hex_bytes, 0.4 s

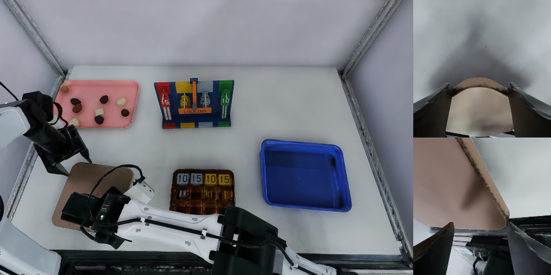R -269 675 113, -31 92 25, 73 40 -56, 58. L -393 674 290, -1 100 6, 80 -3 60, 65. Camera 737, 0 87 49, 100 0 0

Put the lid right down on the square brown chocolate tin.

7FC7D77D47FC80D7F95CB8048057D98018018094E0
